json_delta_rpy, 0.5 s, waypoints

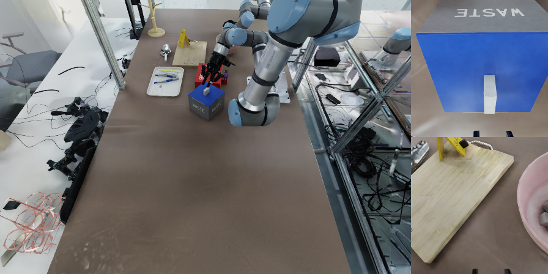R 298 -300 117, 44 -30 -85, -79 -58 -21, 33. L 406 184 205, 41 53 -74, -79 61 0, 30. Camera 377 1125 1005, 2 -58 -81, -100 -3 0

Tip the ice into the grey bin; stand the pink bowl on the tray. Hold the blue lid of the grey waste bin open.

{"right": {"position": {"x": 2.9, "y": -81.0, "z": 38.0}, "rotation": {"roll": -22.0, "pitch": 8.9, "yaw": 9.8}}, "left": {"position": {"x": -0.1, "y": 0.0, "z": -0.2}, "rotation": {"roll": 0.0, "pitch": -0.1, "yaw": -0.1}}}
